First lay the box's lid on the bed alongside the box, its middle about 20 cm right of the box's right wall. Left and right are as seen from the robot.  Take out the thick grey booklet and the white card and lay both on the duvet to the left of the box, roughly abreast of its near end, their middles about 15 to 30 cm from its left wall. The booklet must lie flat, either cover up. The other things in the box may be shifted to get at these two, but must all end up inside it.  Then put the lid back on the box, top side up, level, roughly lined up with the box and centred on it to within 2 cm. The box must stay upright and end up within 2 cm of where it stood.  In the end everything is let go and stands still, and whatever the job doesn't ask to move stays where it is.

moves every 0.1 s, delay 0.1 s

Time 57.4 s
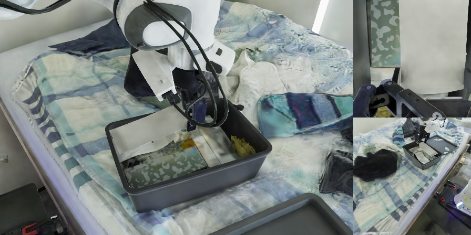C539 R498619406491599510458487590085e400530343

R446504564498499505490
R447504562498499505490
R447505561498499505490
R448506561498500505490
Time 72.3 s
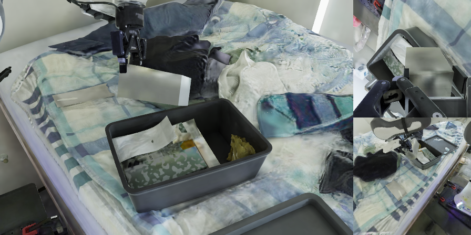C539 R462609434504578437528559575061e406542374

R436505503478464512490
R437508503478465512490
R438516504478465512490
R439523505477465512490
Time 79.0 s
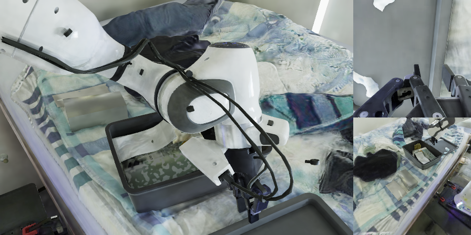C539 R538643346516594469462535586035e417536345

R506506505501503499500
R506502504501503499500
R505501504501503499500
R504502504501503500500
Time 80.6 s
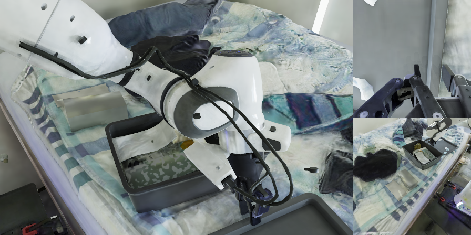C539 R540645347516594470464534587035e420538347

hold
R498506501497500498500
R498513503494500497500
R498518502493500497500
R499521501494499498500
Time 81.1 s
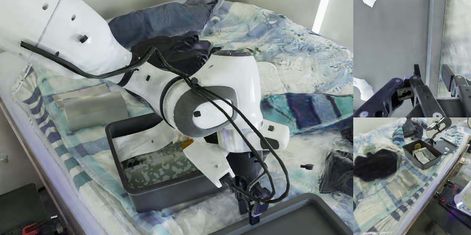C539 R538647348516593466466537586035e421538348

R501521499496499498500
R503519496497498497500
R504514496498498497500
R503509496499498497500
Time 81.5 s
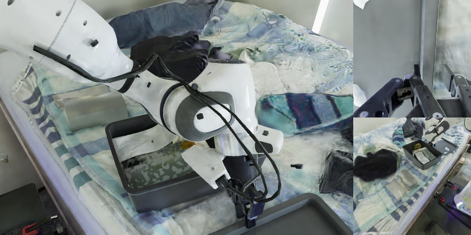C539 R538652348516592464466539586035e422539349

R502505497499498498500
R502503498499498498500
R502503498499498498465
R502503498499498498465
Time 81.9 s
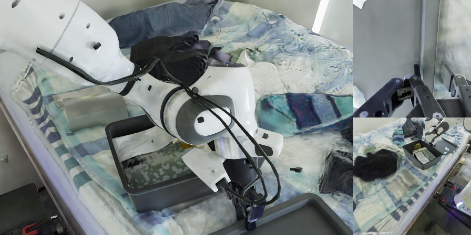C539 R539652348516592464466539585033e422540350

R501503498499498498468
R500502498499499498477
R500501499500500499482
R500501500500500499482
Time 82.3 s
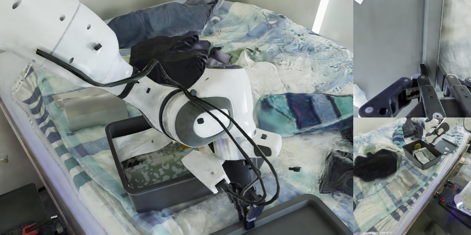C539 R539653348518591463465541585018e422540350

R499500500500500500482
hold
R500489499502500501490
R500479498504500502490
R501469497506500502490
R500460497507499503490
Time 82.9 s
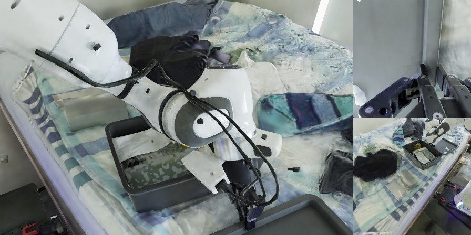C539 R540651347518592465466539585018e422539349

R499465498506499504490
R498474501504499504490
R497484503503499504490
R497490505502498504490
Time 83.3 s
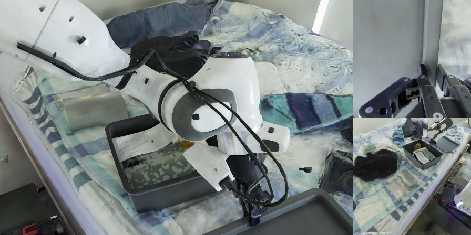C539 R540644345518593468466536587018e419537346

R498492505502498504490
R498492505501499503490
R499492504
R500494502
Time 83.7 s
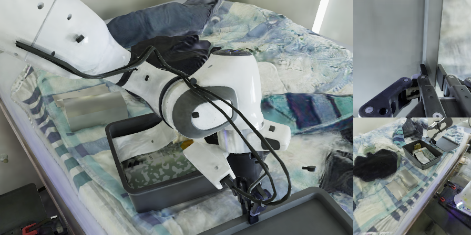C539 R539643346516594469465535587018e419537346

R500496501
hold
hold
hold
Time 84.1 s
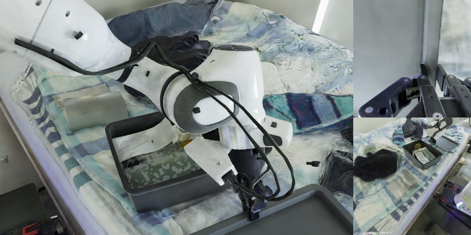C539 R540642347516594469464534587018e419537346

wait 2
R500489499499500501490
R500477498
R501457499497502502490
R501442499497502502490
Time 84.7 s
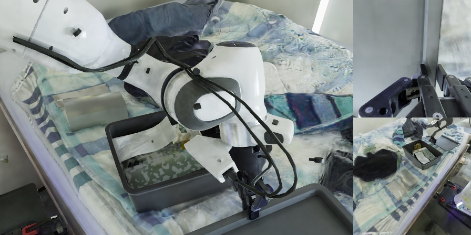C539 R539638346514594468465535587018e418536346

R492444518496502502490
R482452536497501501490
R471473556497501500490
R464489567497501499490
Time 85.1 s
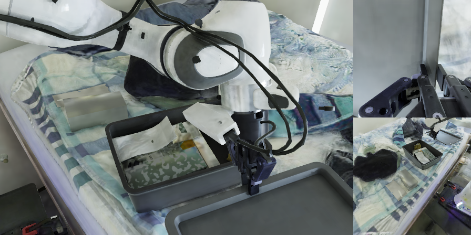C539 R533621357511594467464534587018e413534346

R461499570497502499490
R459504569496502498490
R459505566496502498490
R459504564497502497490
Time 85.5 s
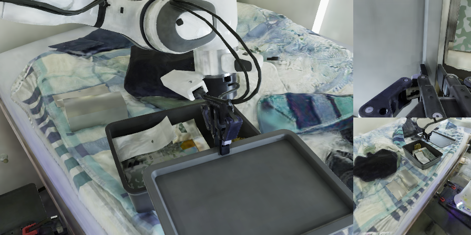C539 R521622382510594467463534586018e409533349

R459503563497502497490
R459503563497502497490
R460503564497502497490
R461502565498503497490
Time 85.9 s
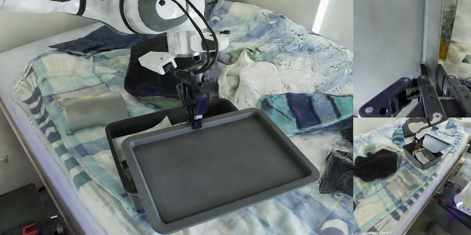C539 R508622401510594466462535586018e407533352

R465503564498503497490
R469505563498503497490
R481517548498503498490
R490527534498504499490
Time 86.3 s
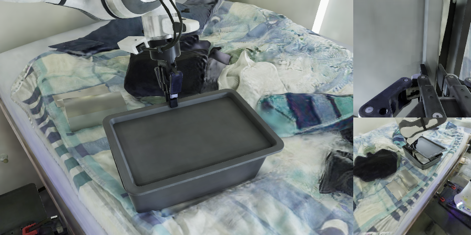C539 R495622419512593466462536585018e406534357

R500531517498504499490
R506531508499504499490
R508522506500503498490
R508515505501503498490
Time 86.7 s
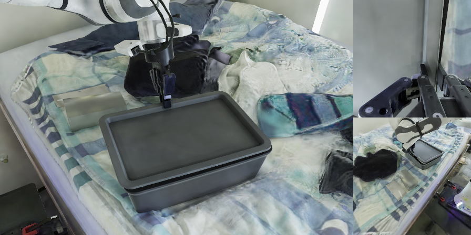C539 R494629423510593464463537585018e407536360

R507509504501503498518
R507507503501503498518
R507507504501503498518
R506507504501503498511
